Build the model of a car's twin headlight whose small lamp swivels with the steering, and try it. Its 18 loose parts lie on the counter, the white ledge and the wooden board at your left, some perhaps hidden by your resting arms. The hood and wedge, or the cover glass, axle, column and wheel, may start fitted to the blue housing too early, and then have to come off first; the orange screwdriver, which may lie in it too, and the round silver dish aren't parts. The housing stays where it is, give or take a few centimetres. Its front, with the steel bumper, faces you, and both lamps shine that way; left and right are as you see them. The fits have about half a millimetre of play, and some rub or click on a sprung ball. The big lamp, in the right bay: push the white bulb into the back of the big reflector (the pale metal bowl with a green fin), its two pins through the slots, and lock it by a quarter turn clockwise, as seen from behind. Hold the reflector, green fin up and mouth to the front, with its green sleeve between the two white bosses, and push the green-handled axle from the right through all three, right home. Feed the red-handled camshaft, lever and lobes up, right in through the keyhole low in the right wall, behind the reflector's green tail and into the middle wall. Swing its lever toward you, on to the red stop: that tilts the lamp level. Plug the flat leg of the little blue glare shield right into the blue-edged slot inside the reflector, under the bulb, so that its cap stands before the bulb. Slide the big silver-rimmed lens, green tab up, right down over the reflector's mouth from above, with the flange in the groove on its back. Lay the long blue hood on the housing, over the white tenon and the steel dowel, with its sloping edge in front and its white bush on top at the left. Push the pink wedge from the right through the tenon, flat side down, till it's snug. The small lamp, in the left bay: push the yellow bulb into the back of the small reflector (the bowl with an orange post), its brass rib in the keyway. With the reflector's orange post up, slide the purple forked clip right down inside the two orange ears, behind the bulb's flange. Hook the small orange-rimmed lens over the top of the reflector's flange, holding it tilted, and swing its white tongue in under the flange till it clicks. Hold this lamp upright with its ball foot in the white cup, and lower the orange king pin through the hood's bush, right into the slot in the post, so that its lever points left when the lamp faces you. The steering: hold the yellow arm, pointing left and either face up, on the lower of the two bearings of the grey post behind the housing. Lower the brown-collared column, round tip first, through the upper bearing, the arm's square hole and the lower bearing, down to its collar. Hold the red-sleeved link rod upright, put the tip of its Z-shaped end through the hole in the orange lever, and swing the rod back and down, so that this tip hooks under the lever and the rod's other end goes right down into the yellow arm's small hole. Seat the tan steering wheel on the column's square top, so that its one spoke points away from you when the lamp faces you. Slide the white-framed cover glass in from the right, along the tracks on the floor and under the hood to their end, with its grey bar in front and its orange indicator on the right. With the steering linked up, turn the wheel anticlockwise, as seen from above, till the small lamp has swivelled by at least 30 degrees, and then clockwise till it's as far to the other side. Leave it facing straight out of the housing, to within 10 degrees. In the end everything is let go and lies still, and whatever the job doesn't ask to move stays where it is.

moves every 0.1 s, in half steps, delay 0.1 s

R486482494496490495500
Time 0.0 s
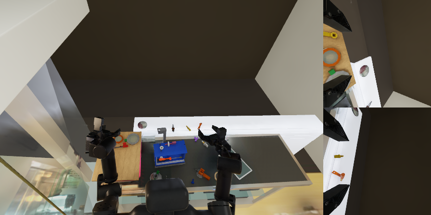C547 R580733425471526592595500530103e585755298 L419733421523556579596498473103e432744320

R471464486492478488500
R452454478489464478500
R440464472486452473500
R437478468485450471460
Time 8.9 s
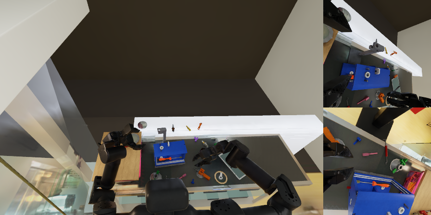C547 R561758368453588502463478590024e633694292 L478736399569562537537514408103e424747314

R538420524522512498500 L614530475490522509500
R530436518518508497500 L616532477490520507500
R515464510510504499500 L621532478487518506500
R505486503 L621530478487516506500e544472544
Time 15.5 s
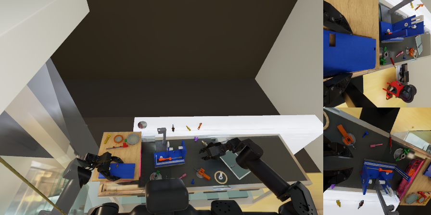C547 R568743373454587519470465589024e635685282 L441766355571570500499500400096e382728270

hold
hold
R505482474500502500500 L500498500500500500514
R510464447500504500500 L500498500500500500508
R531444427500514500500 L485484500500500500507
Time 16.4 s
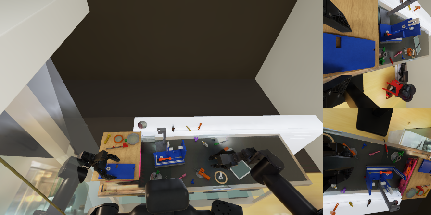C547 R578727354457587526487466593024e630668255 L436760355571570500499501400103e380723270

R586434459503538489500 L492496500
R581434479505538482500 Le489478499
R576434495506536477500 Le487474499
R527456530504524472500e484448515 L495506497
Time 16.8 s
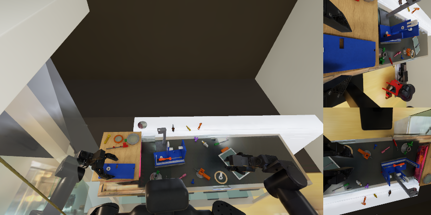C547 R595714347474589537509464593024e620660239 L434758355571570500499501400103e378721270

R488478560503518466500e506436571 L498504499
R437524564497502470500
R406550565496492478500
R395572553492488486500 Le492480500
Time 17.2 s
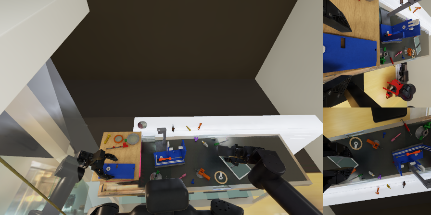C547 R592712358498591542512459590024e620650252 L434759355571570500499500400103e378719270

R394580545491486490500 Le492478500
R395590532490484493500
R395594526488486495500
R402596522487488498500e442472644
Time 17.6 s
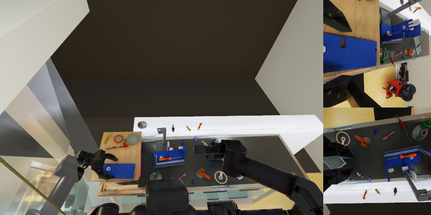C547 R571726368500592539502461592024e620644283 L434759355571571500499500400103e377717270

R406596519489488497500e434486638
R406600515487488499500
R406600515487488499500
R409602516487488499500
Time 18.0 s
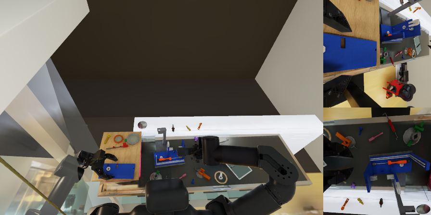C547 R552744373498594533495467594024e606640309 L434759355571570500499500400103e377717270

R409602516488488501500 Le494486502
R418604526488492503500 Le494486502
R425604536490492503500
R451586545492496502500
